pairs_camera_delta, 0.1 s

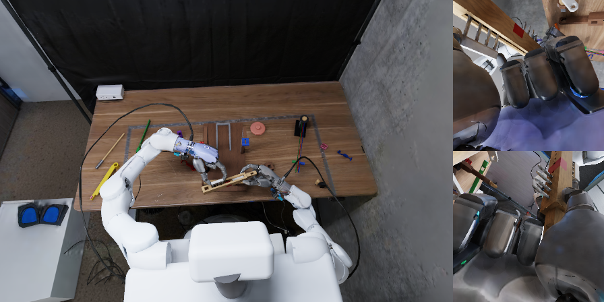R 72 116 1215, -95 27 -17, 32 83 -46, 26, tips -60 -148 236, -58 -183 236, -27 -148 136, -6 -149 133, 15 -156 127. L -44 122 1166, 28 91 30, 94 -33 13, 49, tips -58 144 230, -59 205 231, -23 156 128, -4 159 124, 14 165 116. Camera 1304, 0 -48 -87

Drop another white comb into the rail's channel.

R: position x=+0 y=+0 z=+0 rotation rx=+0.0 ry=+0.0 rz=+0.1 grip=-26 thumb thumb_x=+0 thumb_y=+0 thumb_z=+0 | L: position x=-1 y=+1 z=+2 rotation rx=+0.0 ry=+0.0 rz=+0.1 grip=-46 index index_x=+0 index_y=+0 index_z=+0
